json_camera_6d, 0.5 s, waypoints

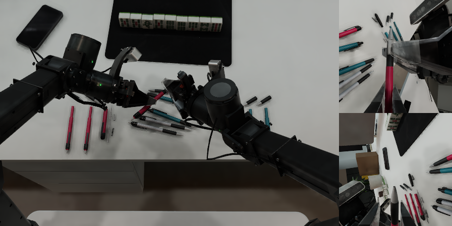R -1 -59 786, -66 -43 62, 29 61 74, 26. L -46 -27 777, 87 25 42, 41 10 -91, 9. Camera 850, 0 -37 -93
{"right": {"position": [-0.001, -0.059, 0.786], "rotation": [0.693, -0.667, 0.273, 0.294, 0.607, 0.738], "gripper": 0.026}, "left": {"position": [-0.046, -0.027, 0.777], "rotation": [0.272, -0.962, 0.015, 0.407, 0.101, -0.908], "gripper": 0.009}}

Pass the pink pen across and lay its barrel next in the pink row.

{"right": {"position": [-0.007, -0.057, 0.779], "rotation": [0.363, -0.871, 0.332, 0.440, 0.474, 0.763], "gripper": 0.033}, "left": {"position": [-0.058, -0.027, 0.783], "rotation": [0.330, -0.869, -0.369, 0.282, 0.464, -0.840], "gripper": 0.000}}
